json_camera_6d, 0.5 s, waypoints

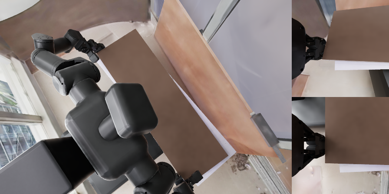R 212 528 1259, 5 12 99, 57 81 -13, 0. L -319 -351 1399, 35 -12 93, -74 57 36, 0. Camera 1325, 0 -16 -99
{"right": {"position": [0.212, 0.528, 1.259], "rotation": [0.823, -0.567, 0.033, 0.566, 0.814, -0.128], "gripper": 0.000}, "left": {"position": [-0.319, -0.351, 1.399], "rotation": [0.574, 0.811, -0.112, -0.740, 0.572, 0.355], "gripper": 0.000}}

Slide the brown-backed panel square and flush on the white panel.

{"right": {"position": [0.230, 0.523, 1.259], "rotation": [0.821, -0.571, 0.023, 0.569, 0.813, -0.126], "gripper": 0.000}, "left": {"position": [-0.316, -0.332, 1.398], "rotation": [0.572, 0.810, -0.130, -0.738, 0.577, 0.350], "gripper": 0.000}}
